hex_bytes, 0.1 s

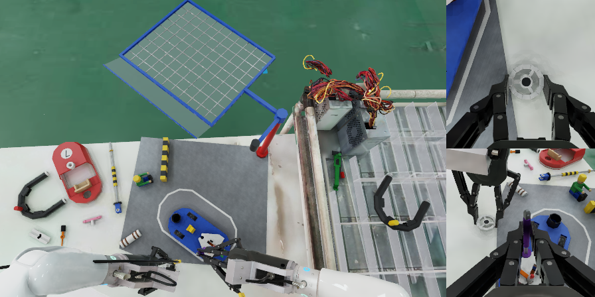R -29 777 -13, -86 46 21, 16 -15 98, 9. L -131 893 -65, 35 93 -7, -23 1 -97, 41. Camera 918, 4 94 34, 100 -4 0

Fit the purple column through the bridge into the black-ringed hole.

800800800800800800FFF7F080181D800800800FFF
